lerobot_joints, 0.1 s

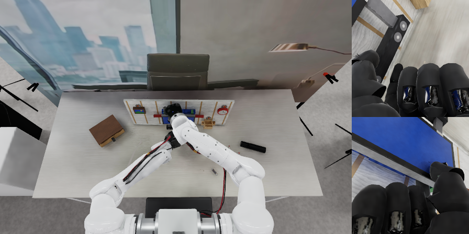R joints -46 -71 31 -94 -63 25 45, 540 37 227, 8 34 -94, -100 4 -7, 12, tips -12 -137 189, -5 -154 187, -19 -118 105, -9 -115 98, 5 -116 88. L joints -116 68 150 -84 -91 7 54, 519 -6 74, 86 -50 3, 3 -1 -100, 31, tips -21 135 201, -15 169 194, -13 122 113, 1 121 103, 13 122 91. Camera 22 -5 1233, 45 1 -89, -2 -100 -2
{"right_j1.pos": -46.1, "right_j2.pos": -71.3, "right_j3.pos": 31.3, "right_j4.pos": -94.1, "right_j5.pos": -63.2, "right_j6.pos": 24.9, "right_j7.pos": 44.8, "right_grip.pos": 12, "right_thumb_x.pos": -12.0, "right_thumb_y.pos": -137.2, "right_thumb_z.pos": 188.6, "right_index_x.pos": -4.9, "right_index_y.pos": -153.9, "right_index_z.pos": 187.0, "right_middle_x.pos": -19.1, "right_middle_y.pos": -117.5, "right_middle_z.pos": 104.6, "right_ring_x.pos": -8.5, "right_ring_y.pos": -115.4, "right_ring_z.pos": 98.4, "right_little_x.pos": 4.7, "right_little_y.pos": -116.2, "right_little_z.pos": 88.0, "left_j1.pos": -116.5, "left_j2.pos": 68.2, "left_j3.pos": 149.9, "left_j4.pos": -84.1, "left_j5.pos": -91.5, "left_j6.pos": 7.2, "left_j7.pos": 53.9, "left_grip.pos": 34, "left_thumb_x.pos": -21.5, "left_thumb_y.pos": 135.1, "left_thumb_z.pos": 200.6, "left_index_x.pos": -14.8, "left_index_y.pos": 168.9, "left_index_z.pos": 193.6, "left_middle_x.pos": -12.9, "left_middle_y.pos": 121.8, "left_middle_z.pos": 113.3, "left_ring_x.pos": 1.4, "left_ring_y.pos": 121.0, "left_ring_z.pos": 102.8, "left_little_x.pos": 13.3, "left_little_y.pos": 122.0, "left_little_z.pos": 90.5}

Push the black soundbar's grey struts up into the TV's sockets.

{"right_j1.pos": -46.2, "right_j2.pos": -71.2, "right_j3.pos": 31.2, "right_j4.pos": -94.1, "right_j5.pos": -63.2, "right_j6.pos": 25.0, "right_j7.pos": 45.1, "right_grip.pos": 0, "right_thumb_x.pos": -12.1, "right_thumb_y.pos": -137.4, "right_thumb_z.pos": 188.5, "right_index_x.pos": -4.9, "right_index_y.pos": -153.9, "right_index_z.pos": 187.0, "right_middle_x.pos": -19.1, "right_middle_y.pos": -117.6, "right_middle_z.pos": 104.5, "right_ring_x.pos": -8.5, "right_ring_y.pos": -115.4, "right_ring_z.pos": 98.3, "right_little_x.pos": 4.7, "right_little_y.pos": -116.2, "right_little_z.pos": 88.0, "left_j1.pos": -115.3, "left_j2.pos": 67.4, "left_j3.pos": 150.2, "left_j4.pos": -85.8, "left_j5.pos": -91.1, "left_j6.pos": 6.6, "left_j7.pos": 54.5, "left_grip.pos": 36, "left_thumb_x.pos": -21.5, "left_thumb_y.pos": 135.1, "left_thumb_z.pos": 200.6, "left_index_x.pos": -14.6, "left_index_y.pos": 168.7, "left_index_z.pos": 193.4, "left_middle_x.pos": -13.0, "left_middle_y.pos": 121.8, "left_middle_z.pos": 113.2, "left_ring_x.pos": 1.2, "left_ring_y.pos": 121.0, "left_ring_z.pos": 102.6, "left_little_x.pos": 13.2, "left_little_y.pos": 122.0, "left_little_z.pos": 90.4}
